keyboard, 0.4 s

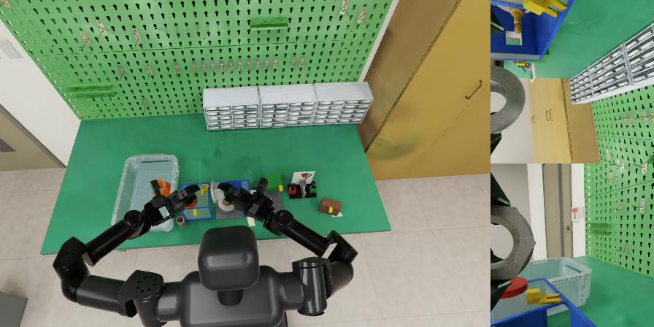R -119 1127 563, -85 16 50, 13 99 -9, 73. L -221 1133 563, 78 22 58, 26 -96 0, 96. Camera 1425, -1 85 53, 100 1 0

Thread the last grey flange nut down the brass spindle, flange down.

R> d7 f31 w23 i6 q3 l35 x20 L> a31 f22 s10 i2 e3 j36
